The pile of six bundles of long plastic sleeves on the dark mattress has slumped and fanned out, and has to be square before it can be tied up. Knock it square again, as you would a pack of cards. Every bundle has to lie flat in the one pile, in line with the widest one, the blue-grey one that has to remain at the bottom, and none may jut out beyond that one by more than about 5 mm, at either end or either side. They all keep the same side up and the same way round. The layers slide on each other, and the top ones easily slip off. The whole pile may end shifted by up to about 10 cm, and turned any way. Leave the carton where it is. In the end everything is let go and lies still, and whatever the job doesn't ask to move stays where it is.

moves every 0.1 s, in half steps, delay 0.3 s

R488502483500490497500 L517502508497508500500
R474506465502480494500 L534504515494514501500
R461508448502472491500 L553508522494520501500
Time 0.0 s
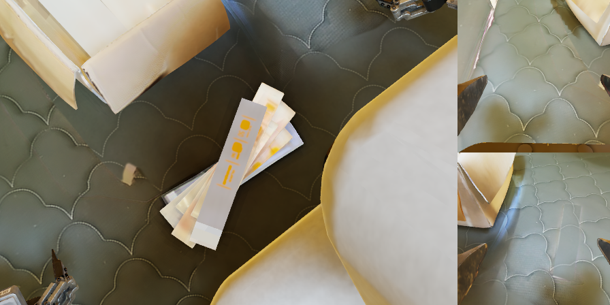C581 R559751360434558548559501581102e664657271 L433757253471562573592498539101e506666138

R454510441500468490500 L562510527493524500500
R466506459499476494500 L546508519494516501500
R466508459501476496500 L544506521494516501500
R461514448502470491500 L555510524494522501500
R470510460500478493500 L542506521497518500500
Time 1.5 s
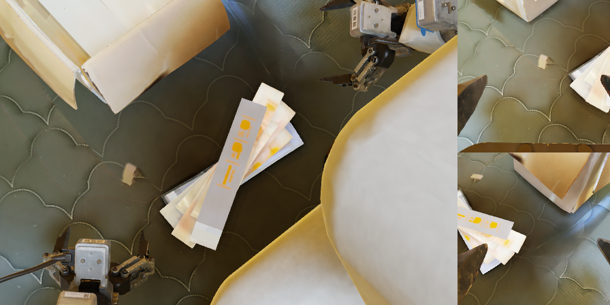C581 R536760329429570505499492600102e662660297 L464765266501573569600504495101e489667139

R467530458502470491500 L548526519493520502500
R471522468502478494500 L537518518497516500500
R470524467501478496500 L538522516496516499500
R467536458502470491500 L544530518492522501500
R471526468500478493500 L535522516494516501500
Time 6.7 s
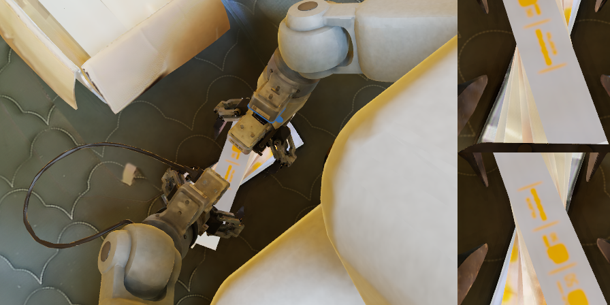C581 R510802293468585459421500561102e615699315 L503802284532585542580500440101e479698171

R500514503 L497516498
R499512502 L496514502
R500512500 L496512502
R500510500 L497510500
R502510501 L498510499
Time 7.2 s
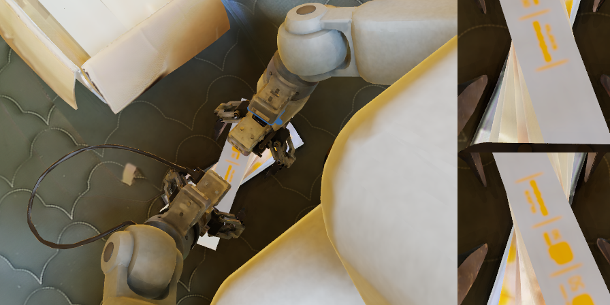C581 R510805293468585458421500561102e613700314 L503805284532585542580500439101e481699172

R499512502 L499510502
R499512502 L499510502
R499510502 L500510500
R502510501 L500512500
R500510500 L500512500
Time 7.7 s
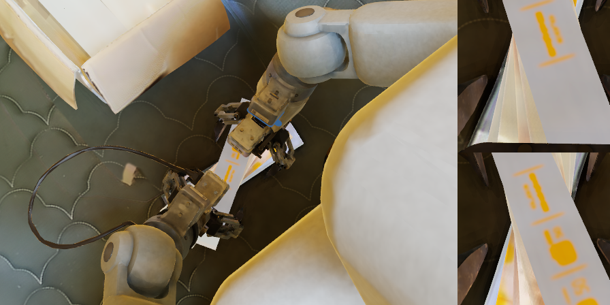C581 R510808293468585458421500561102e612700314 L503808284532585542580500440101e481700173

R500512500 L499510502
R500512500 L500510500
R500510503 L502510501
R500500500 L500500500
R500500500 L500500500
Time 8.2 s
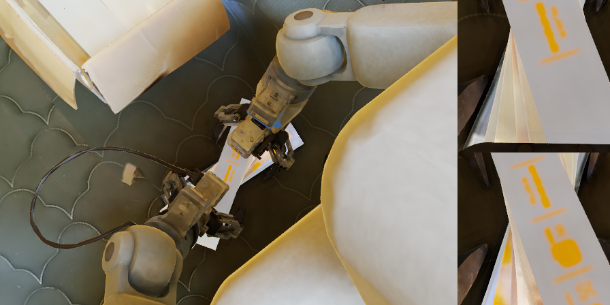C581 R510811293468585458421500561102e611701313 L503810284532585542580500439101e481700174

hold
hold
hold
R505492506 L496494489
R512484514502498497500 L490486480499500502500
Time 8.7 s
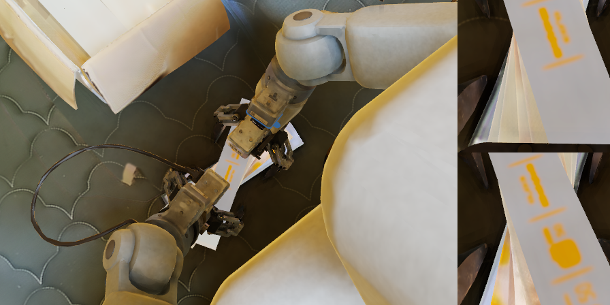C581 R509811293468585459421500561102e611701314 L503810285532585542580500440102e481700174

R512486517505500496482 L487486478495500504483
R507490518507500498482 L488488486495500504483
R506494515504500498472 L490492490496500505472
R509496514504500498482 L490496487495500504481
R508498519505500496474 L493500482493500502478
R507498520508500496482 L496502479493500502486
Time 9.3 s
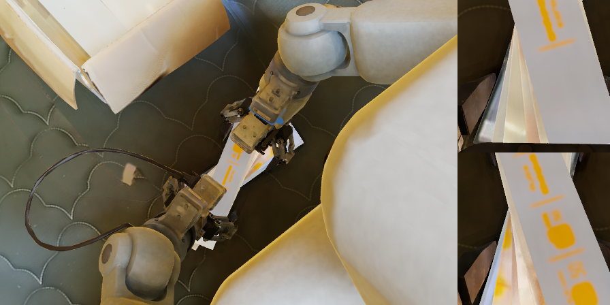C581 R512808296471587461420500560082e613700315 L500807281529587539580501439082e480699172

R506498519507500498488 L494502481495500504491
R505498516507500498500 L496502482495502504500
R508500519505502496500 L494502481495502504500
R508498516505500496500 L492498484495500504500
R513498520506500495500 L488498483494500505500
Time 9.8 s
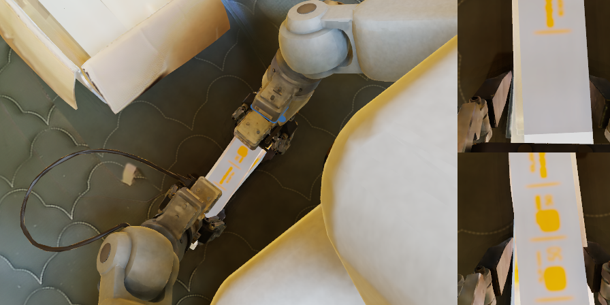C581 R515808299474590465420500560056e614699316 L498808278526590535580501440060e479698171

R513498520509500494500 L487498480492500504500e509500494
R514498521509500494500 L486498479492500504500e510500493
R514498521506500495500 L484498481494498505500
R520498530506500495500 L483488480492500507500
R527498538509500494500 L481480478492500507500
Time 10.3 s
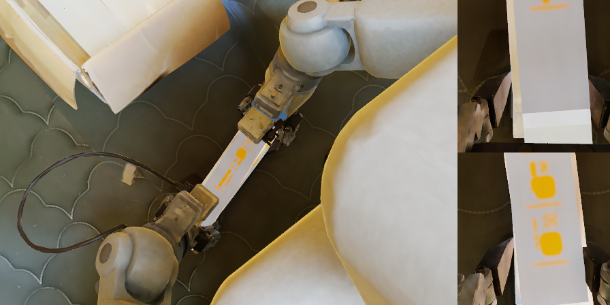C581 R518808303478593471420500560056e615698317 L495808273523593529579500439060e479697170

R528500539510500493500 L485474484492500507500e506494489
R525498536509500494500 L488472483492500507500e513496490
R524498528506500495500 L484478488495500504500
R525498524506500495500 L477488488495500504500
R521498518506500495500 L471496486495500506500e512500494
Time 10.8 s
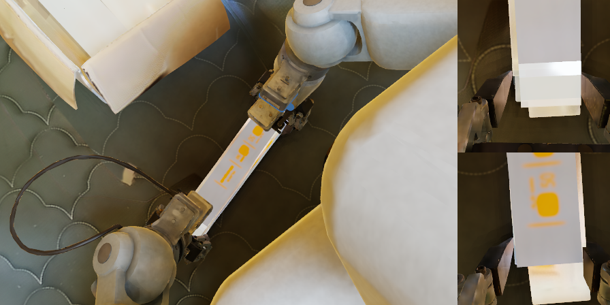C581 R524808312483596478420500561056e617696319 L491804268517596521579500439060e479696168

R521498516505500496500 L474496488496500505500e522502494
R525500526505500496500 L478500476496498502500
R531500538 L468506466
R531500548505500496500 L468516456496500505500
R531498556505500496500 L468524449494500505500e529494482
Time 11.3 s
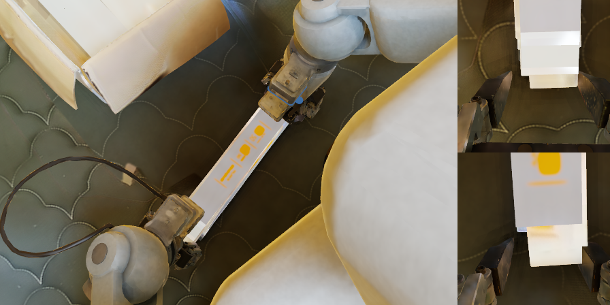C581 R530808317487598483420500561056e620693321 L485803263513598517579500439060e481695167

R519496544 L482522457e540498483
R511496536 L492516467
R502498521 L496508479
R501500516 L497504488
R501500508500502500460 L496500495500498500460e518500496
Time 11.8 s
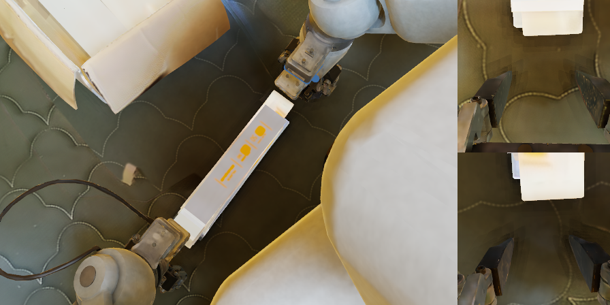C581 R536808326489598485420500560056e622690323 L480807254511598514579500439060e485694163

R501498506500502500460 L497500498500498500460e520502497
R500498503500502500469 L500500500501498498464
R500498503500500500488 L498500499503500500483
L497500498500500500493
hold
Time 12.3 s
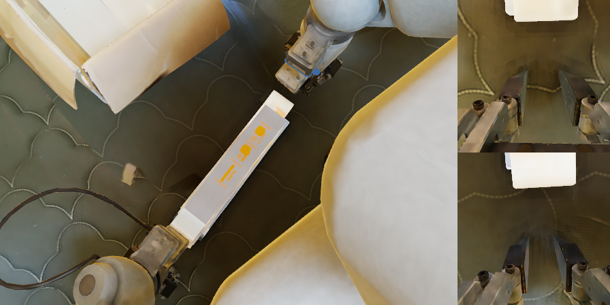C581 R536808328489598486420500560021e622690324 L480807252511598514580500439025e487694162

hold
hold
hold
R490500487 L510500513
R479502474 L520502527
